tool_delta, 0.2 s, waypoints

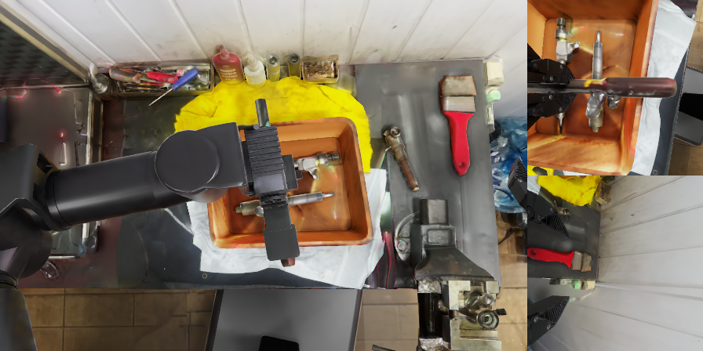R 407 656 100, -9 58 81, 99 1 10, 82. L -30 761 67, 0 100 -3, -99 -1 -16, 10. Camera 858, -6 99 12, 100 7 0

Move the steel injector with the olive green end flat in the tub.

R492459504514493490468 L497508462500499501490
